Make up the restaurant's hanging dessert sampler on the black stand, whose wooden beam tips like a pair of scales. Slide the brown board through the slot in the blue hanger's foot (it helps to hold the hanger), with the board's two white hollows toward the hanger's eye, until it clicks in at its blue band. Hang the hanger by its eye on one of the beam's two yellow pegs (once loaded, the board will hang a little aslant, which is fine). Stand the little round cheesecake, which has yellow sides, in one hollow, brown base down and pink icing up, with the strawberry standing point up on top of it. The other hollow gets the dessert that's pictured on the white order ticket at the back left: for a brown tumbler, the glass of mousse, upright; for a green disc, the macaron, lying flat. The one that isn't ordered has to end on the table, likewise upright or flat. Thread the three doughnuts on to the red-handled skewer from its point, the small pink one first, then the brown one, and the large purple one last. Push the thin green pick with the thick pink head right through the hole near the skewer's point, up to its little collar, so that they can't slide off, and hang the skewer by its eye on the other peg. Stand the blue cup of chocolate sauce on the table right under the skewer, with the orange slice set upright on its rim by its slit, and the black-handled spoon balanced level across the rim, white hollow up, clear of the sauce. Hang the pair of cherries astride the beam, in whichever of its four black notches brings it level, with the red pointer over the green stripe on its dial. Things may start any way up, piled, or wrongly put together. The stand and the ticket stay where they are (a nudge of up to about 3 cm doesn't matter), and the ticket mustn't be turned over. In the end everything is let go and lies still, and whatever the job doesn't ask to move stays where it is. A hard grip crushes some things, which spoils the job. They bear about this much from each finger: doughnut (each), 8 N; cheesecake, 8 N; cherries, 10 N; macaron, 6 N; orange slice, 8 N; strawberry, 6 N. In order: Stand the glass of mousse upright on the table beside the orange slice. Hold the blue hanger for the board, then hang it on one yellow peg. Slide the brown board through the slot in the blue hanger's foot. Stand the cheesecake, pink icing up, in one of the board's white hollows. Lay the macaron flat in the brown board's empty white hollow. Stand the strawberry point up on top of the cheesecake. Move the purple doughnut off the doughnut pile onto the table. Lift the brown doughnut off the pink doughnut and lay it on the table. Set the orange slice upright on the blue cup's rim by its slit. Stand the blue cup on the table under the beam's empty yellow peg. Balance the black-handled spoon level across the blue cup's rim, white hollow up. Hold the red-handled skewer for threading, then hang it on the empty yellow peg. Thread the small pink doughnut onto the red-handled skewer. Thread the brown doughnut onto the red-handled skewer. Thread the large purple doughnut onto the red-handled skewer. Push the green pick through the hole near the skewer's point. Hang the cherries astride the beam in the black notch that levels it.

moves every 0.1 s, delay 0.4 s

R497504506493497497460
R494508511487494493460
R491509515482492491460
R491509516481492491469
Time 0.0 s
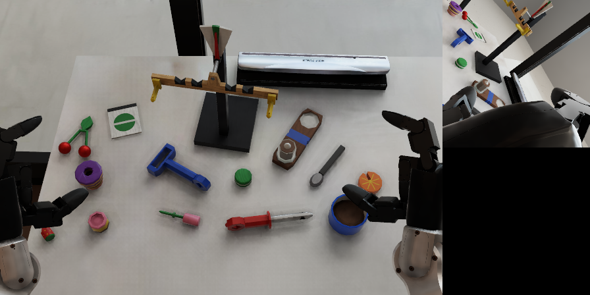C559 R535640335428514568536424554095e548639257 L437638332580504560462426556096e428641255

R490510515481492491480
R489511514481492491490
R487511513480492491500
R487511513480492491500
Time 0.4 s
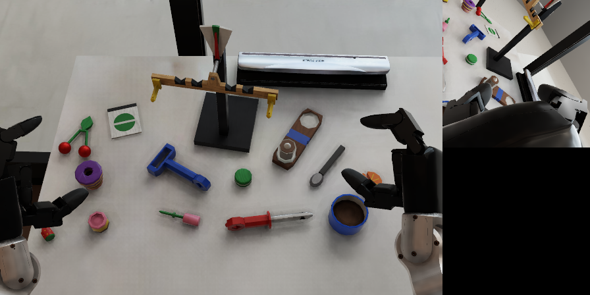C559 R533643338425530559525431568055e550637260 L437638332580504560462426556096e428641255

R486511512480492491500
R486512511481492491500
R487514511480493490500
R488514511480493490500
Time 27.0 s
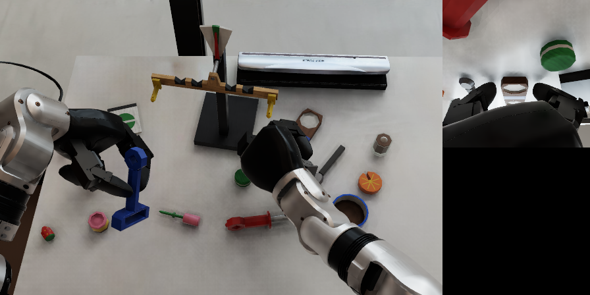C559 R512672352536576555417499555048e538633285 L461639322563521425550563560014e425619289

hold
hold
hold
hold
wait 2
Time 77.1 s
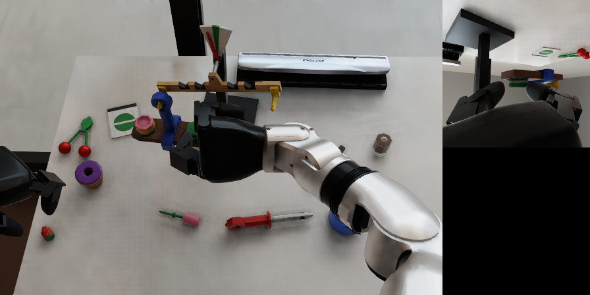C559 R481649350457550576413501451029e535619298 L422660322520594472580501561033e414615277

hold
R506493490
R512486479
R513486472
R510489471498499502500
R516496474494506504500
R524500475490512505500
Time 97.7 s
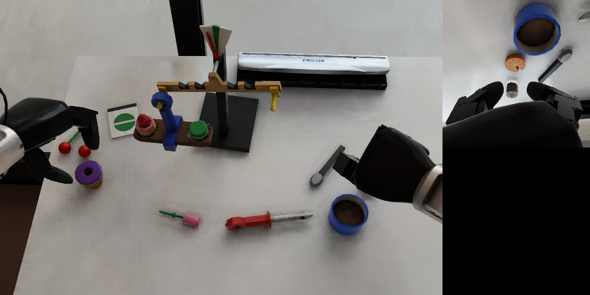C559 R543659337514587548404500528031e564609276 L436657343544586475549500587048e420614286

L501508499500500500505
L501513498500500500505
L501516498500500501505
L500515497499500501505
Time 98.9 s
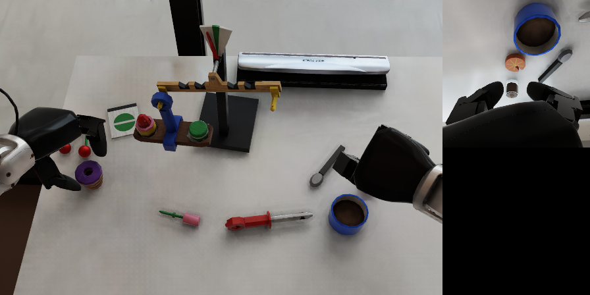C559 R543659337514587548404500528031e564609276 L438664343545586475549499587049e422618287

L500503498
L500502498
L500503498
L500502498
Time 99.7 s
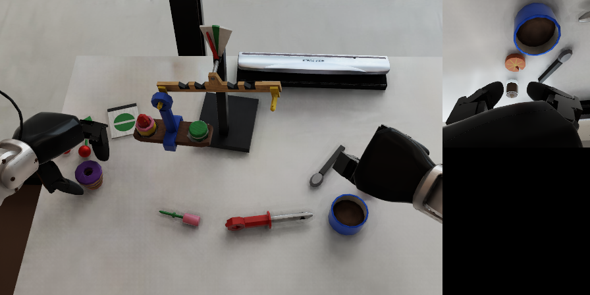C559 R543659337514587548404500528031e564609276 L438665342544586475549500587049e423619287

hold
L500500500500500500495
L500500500500500500495
L500500500500500500495
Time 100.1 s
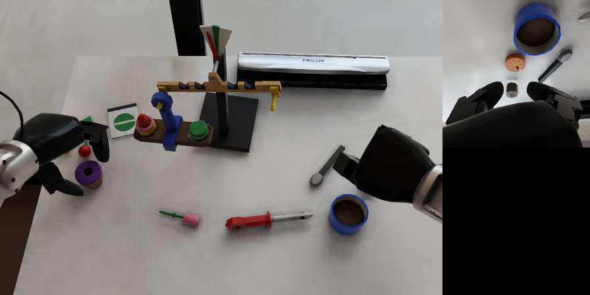C559 R543659337514587548404500528031e564609276 L438666342544586475549500587049e423619287

L500500500500500500495
L500500500500500500495
L500500500500500500495
L500500500500500500495
L500500500500500500495
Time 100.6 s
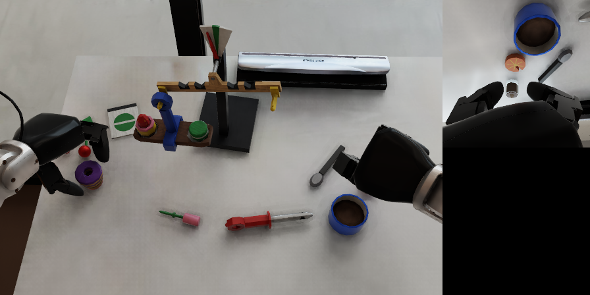C559 R543659337514587548404500528031e564609276 L438666342544586475549500587048e423619287

L500500500500500500495
L500500500500500500495
L500500500500500500495
L500500500500500500495
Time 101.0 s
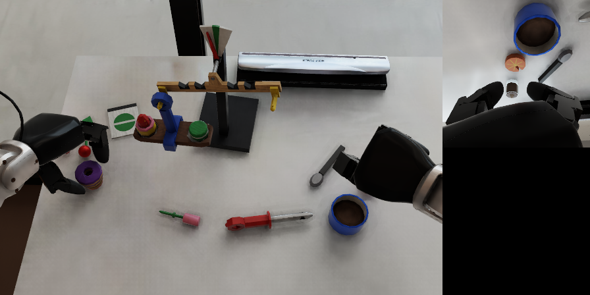C559 R543659337514587548404500528031e564609276 L438666342544586475549500587044e423619287

L500500500500500500495
L500500500500500500495
hold
L500500500500500500509
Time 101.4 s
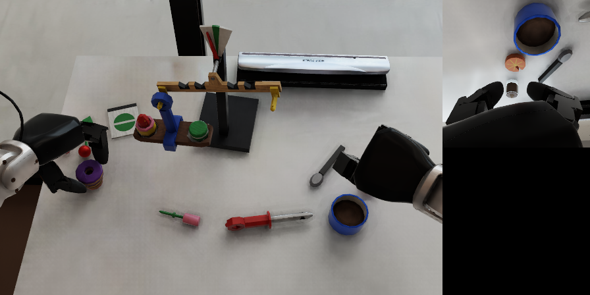C559 R543659337514587548404500528031e564609276 L438666342544586475549500587039e423619287

hold
hold
hold
hold
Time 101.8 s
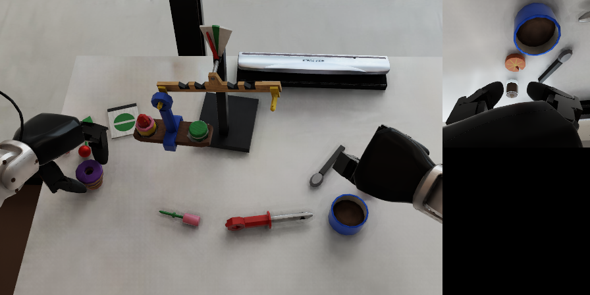C559 R543659337514587548404500528031e564609276 L438666342544586475549500587039e423619287

hold
L500492496
L499484492
L501487481500508499500
L503493474501516498500
L502501469501519498500
L501505471502517499500
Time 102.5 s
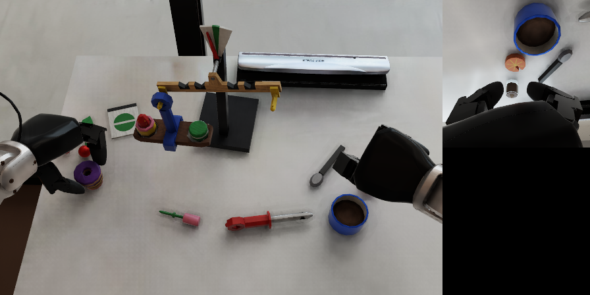C559 R543659337514587548404500528031e564609276 L437665341543587474549502587039e422618286

L500507475501513500500
L500505480501510500500
L500502487500507500500
L500505494500504500500
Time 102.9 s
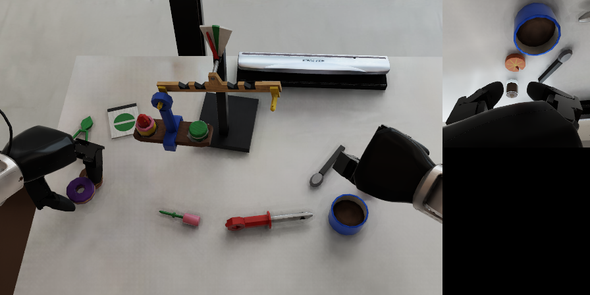C559 R543659337514587548404500528031e564609276 L437664332539586468562501578039e417616281

L499508498
L498509500
L499507500
L499505500
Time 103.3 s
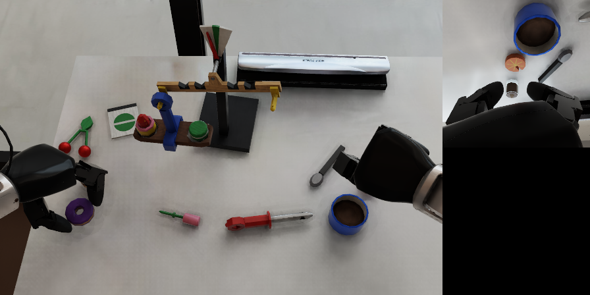C559 R543659337514587548404500528031e564609276 L437666325536586464571500570039e415616279

L499505501
L500506501
L500505501
L499503500
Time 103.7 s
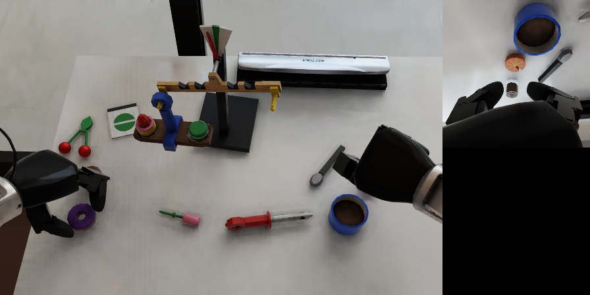C559 R543659337514587548404500528031e564609276 L437669325535586464571500570039e417618280

hold
hold
hold
hold
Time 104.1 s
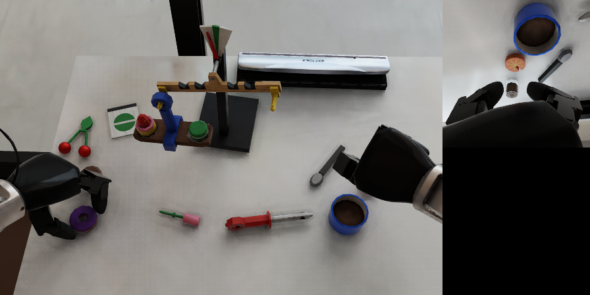C559 R543659337514587548404500528031e564609276 L437671325535586464571501570039e418619281

L500499501500500500521
L500499501500500500521
L500500500500500500514
L500500500500500500510
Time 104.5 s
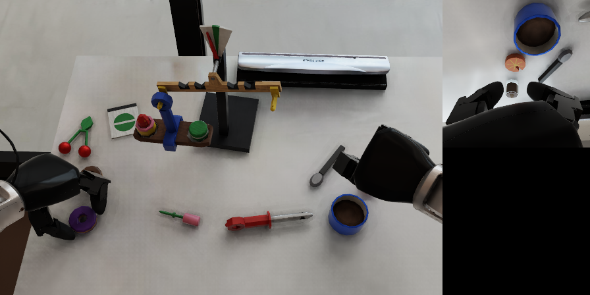C559 R543659337514587548404500528031e564609276 L436671325535586464571501570039e418619281

L500500500500500500508
L500500500500500500507
L500500500500500500506
L500500500500500500505
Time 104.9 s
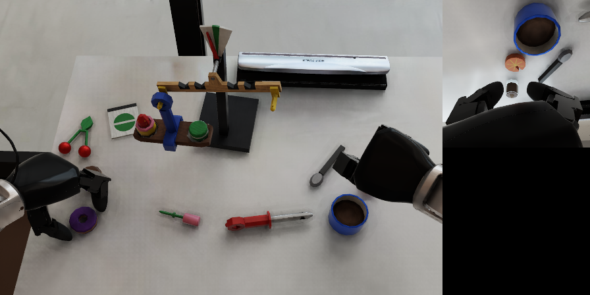C559 R543659337514587548404500528031e564609276 L436671325535586464571500570047e418619281

L500500500500500500505
L500500500500500500505
L500500500500500500505
L500486499500500500505
L500472499500500500505
L502470503500499499505
L505476507501498498505
L502485514501490498500
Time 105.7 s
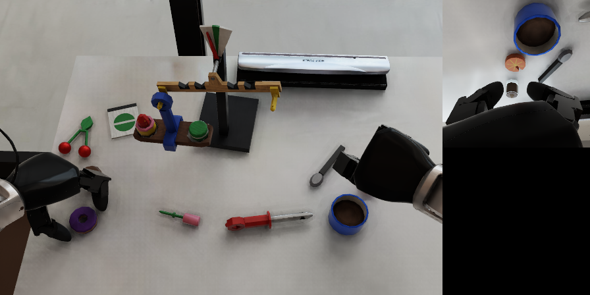C559 R543659337514587548404500528031e564609276 L436670325534587464572501570050e417618281

L500489520501483499500
L499492524501479499500
L498494524501478499500
L497495524501479499500
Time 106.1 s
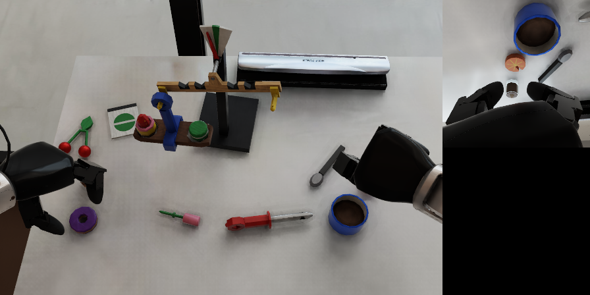C559 R543659337514587548404500528031e564609276 L436663325534586463571502571050e414614278

L498496521501481499500
L498497518501484499500
L498496513501490500500
L499496511501492500500
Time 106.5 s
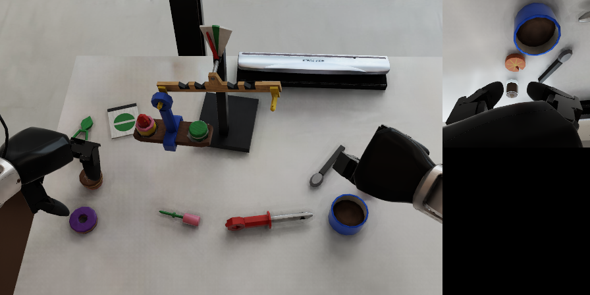C559 R543659337514587548404500528031e564609276 L437661333542587473553501585050e414614278

L499495511501493500500
L500495511502492499500
L500495511502492499500
L499495512502492499500
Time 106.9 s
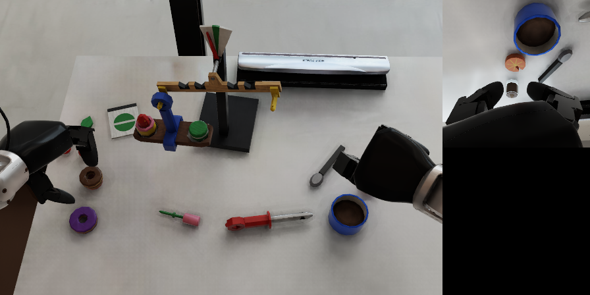C559 R543659337514587548404500528031e564609276 L436661338546587480538502592050e415615279

L499496511501493500500
L499495508502495500500
L498496505501497500500
L499496503
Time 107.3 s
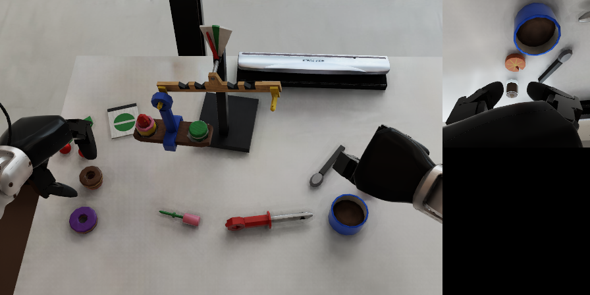C559 R543659337514587548404500528031e564609276 L436661340547586483530502595050e416615280

L499496503
L500496503
L499496503
L500496502
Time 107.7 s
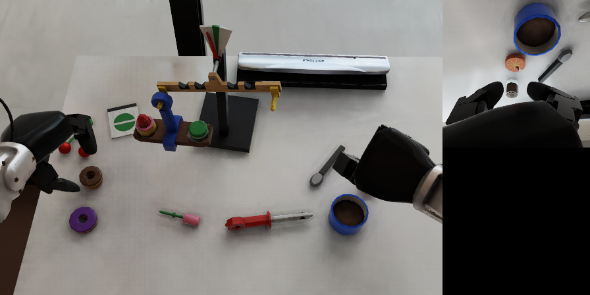C559 R543659337514587548404500528031e564609276 L436661342548587486526501597050e416616281

L500498501
hold
hold
hold
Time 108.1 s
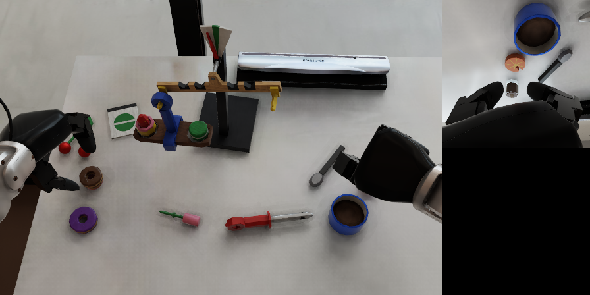C559 R543659337514587548404500528031e564609276 L436660342548586486525501597050e416616281

hold
L501507500500500500495
L502512499501500500495
L502515499501500500495
L502516498
L502514497
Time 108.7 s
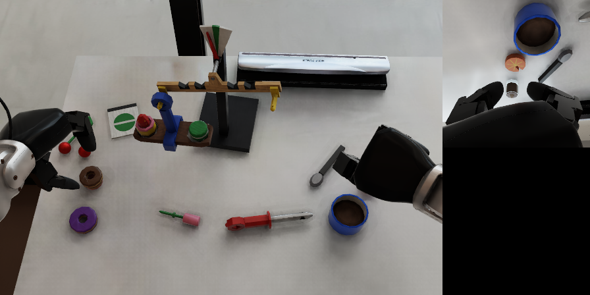C559 R543659337514587548404500528031e564609276 L436660343549586487525500597050e417616281

L501513497
L501513497
L502513497
L501512496
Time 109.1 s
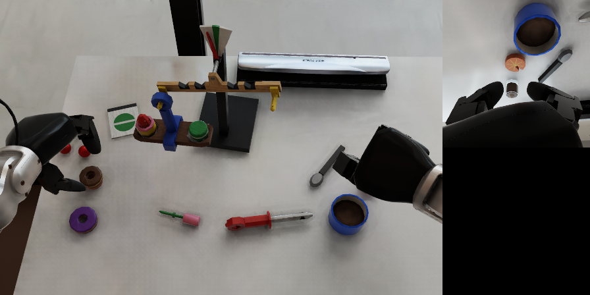C559 R543659337514587548404500528031e564609276 L437664343550586489525499597049e418618281

L501510496
L501507497
L501505497
L501505497
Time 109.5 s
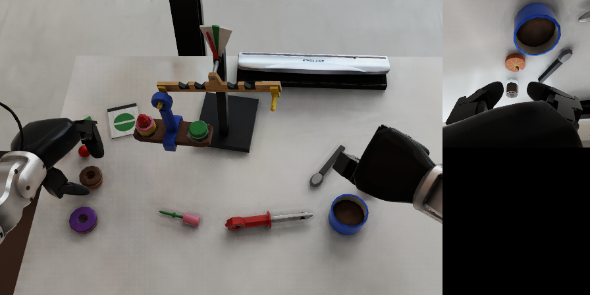C559 R543659337514587548404500528031e564609276 L438667343550586489525499597049e419620282

L501504497
L501504497
L501504498
L500502499
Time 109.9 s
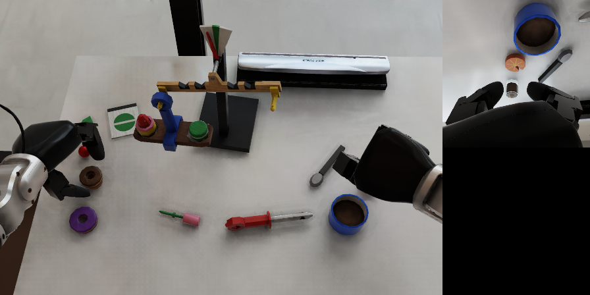C559 R543659337514587548404500528031e564609276 L438668343550586489524499597049e419620282

hold
hold
hold
hold
L500500500499500500495
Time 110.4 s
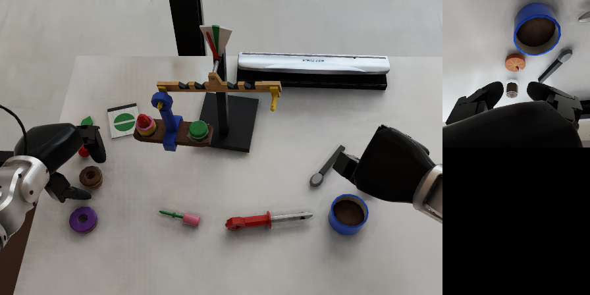C559 R543659337514587548404500528031e564609276 L438669342549586488525499597049e419620282

L500500500500500500495
L500500500500500500495
L501499500500500500495
L501499500500500500495
L500500500500500500495
L499500500500500500495
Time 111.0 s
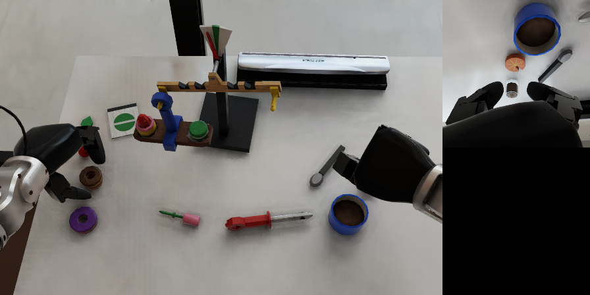C559 R543659337514587548404500528031e564609276 L438669342549586487525500597045e419620282

L499500500500500500495
L500500500500500500495
L500500500500500500495
L500500500500500500495
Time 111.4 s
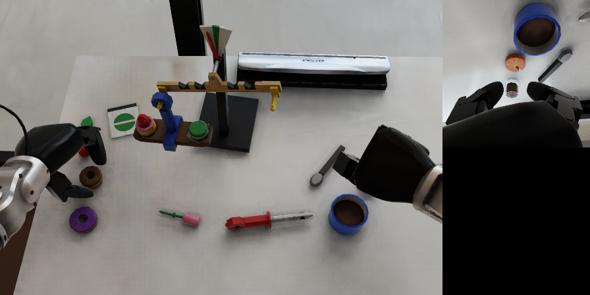C559 R543659337514587548404500528031e564609276 L438669342549586487525500597041e419620282

L500500500500500500495
L499500500500500500495
L500500500500500500495
L500500500500500500495
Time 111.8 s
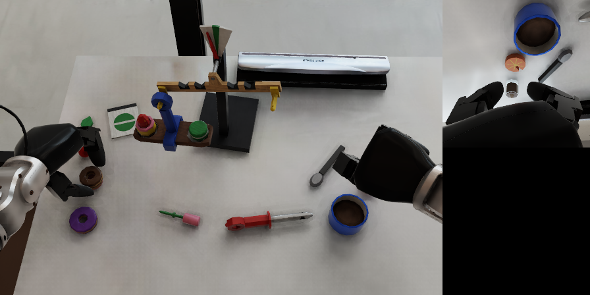C559 R543659337514587548404500528031e564609276 L438669342549586487525500597036e419620282

L500500500500500500495
hold
L500500500500500500509
hold
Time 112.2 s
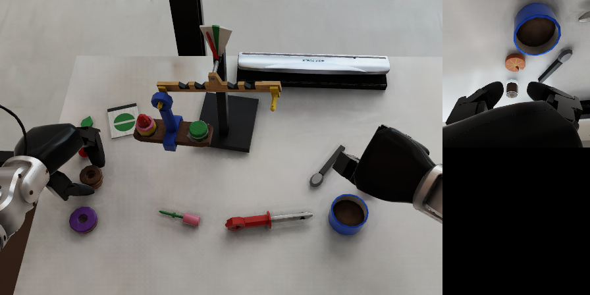C559 R543659337514587548404500528031e564609276 L438669342549586487525500597032e419620282

hold
hold
hold
hold
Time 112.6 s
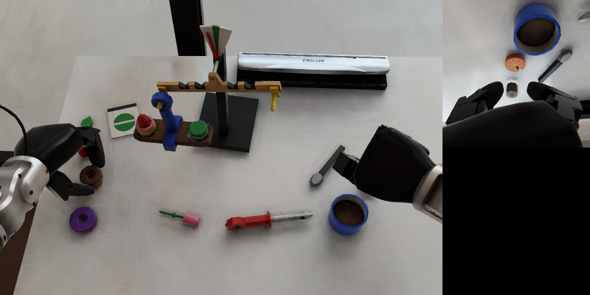C559 R543659337514587548404500528031e564609276 L438669342549586487525500597032e419620282

L503488497
L507476494
L518476485
L529483477499501499500
L523491483
L521499486501500498500
L518507487501498498500
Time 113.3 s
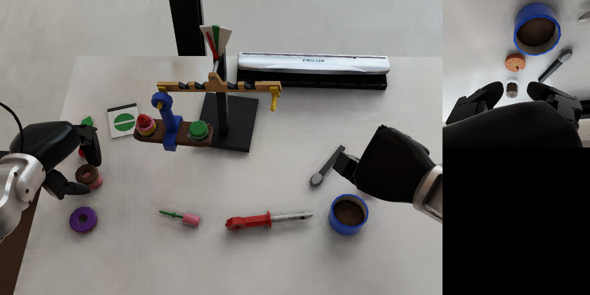C559 R543659337514587548404500528031e564609276 L439663340547587487526500597032e416618279

L519509486502498498500
L518507489502499498500
L513507491
L507508496
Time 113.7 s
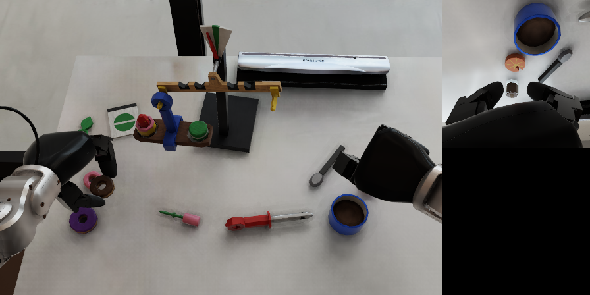C559 R543659337514587548404500528031e564609276 L446663334547587485526502596032e414617276

L504509499
L502510500
L501510499
L501508499
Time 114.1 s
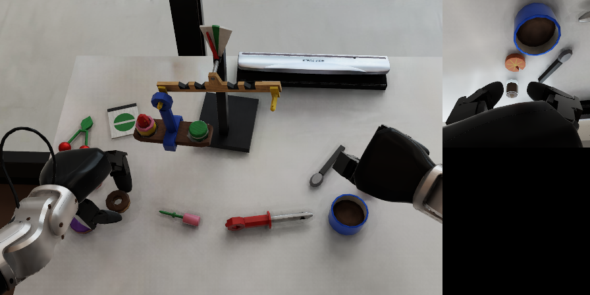C559 R543659337514587548404500528031e564609276 L451666329550586487525500597032e415620275

L501507499
L502508500
L502507500
L502505499
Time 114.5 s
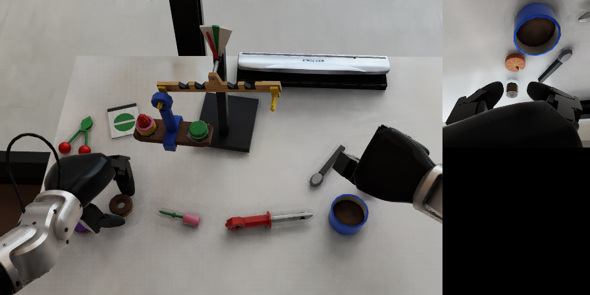C559 R543659337514587548404500528031e564609276 L451669329550586487524500597032e416621275

L501502499
L502501499
L502501499
L502501499
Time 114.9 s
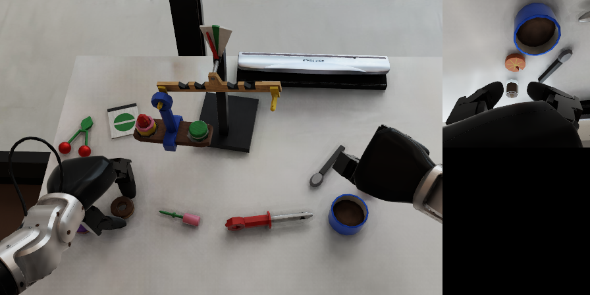C559 R543659337514587548404500528031e564609276 L451671330550586488524500597032e416622275

hold
hold
hold
R500511500501499500517
R500519501501499500517
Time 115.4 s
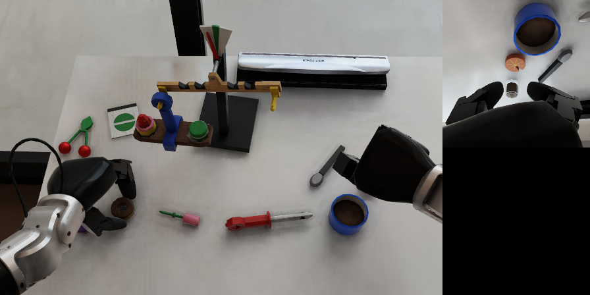C559 R543659337514587548404500528031e564609276 L451671329550586488525500597032e416622275

R502523502501499499514
R502518501501499499510
R502515501500499499507
R502513501500500499506
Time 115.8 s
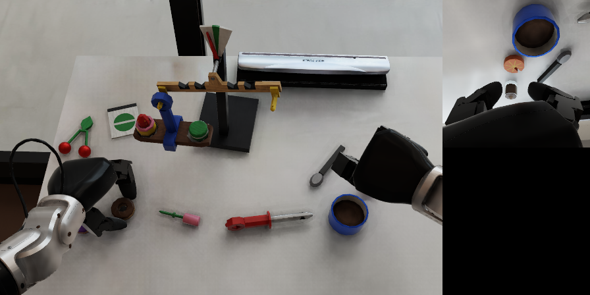C559 R543661338513587548404499528036e564610276 L451671329550586488525500597032e416623275

R501512501500500499505
R501510501500500500505
R501510501500499500505
R501510501
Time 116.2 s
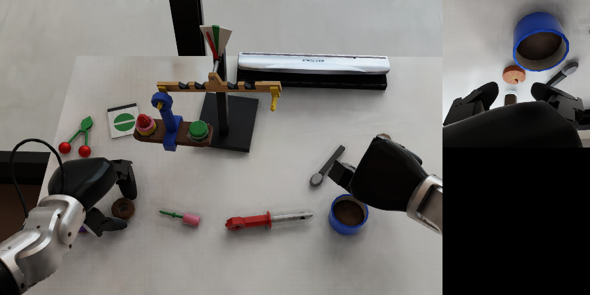C559 R543667338513586549404499527043e561615278 L451671329550586488525500597032e416623275

R500510501
R499506501
R499503500
R499502499
